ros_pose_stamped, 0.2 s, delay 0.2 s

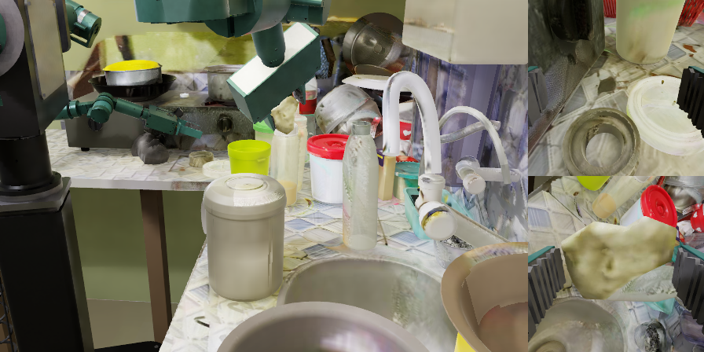R 461 -221 328, 32 69 -65, 80 16 57, 66. L 355 468 120, 93 -1 -38, 0 -100 1, 80. Camera 233 -1014 503, 22 91 -35, 97 -23 0
right_pose: {position: {x: 0.4608, y: -0.2212, z: 0.3277}, orientation: {x: -0.496, y: -0.759, z: -0.417, w: 0.061}}
right_gripper: {position: 0.0665}
left_pose: {position: {x: 0.3551, y: 0.4678, z: 0.1199}, orientation: {x: 0.829, y: 0.003, z: 0.559, w: 0.005}}
left_gripper: {position: 0.0800}

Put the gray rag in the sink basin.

right_pose: {position: {x: 0.4991, y: -0.2317, z: 0.2908}, orientation: {x: -0.476, y: -0.780, z: -0.406, w: 0.015}}
right_gripper: {position: 0.0641}
